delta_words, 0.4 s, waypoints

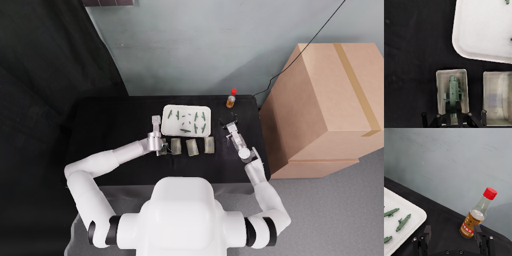R 218 1067 601, -30 10 95, 88 -35 31, 71. L -165 1131 444, -3 95 30, 99 0 12, 9. Camera 1184, 1 90 45, 100 -1 0

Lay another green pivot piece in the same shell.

L left 6 down 7 near 8 ccw 1 close 6
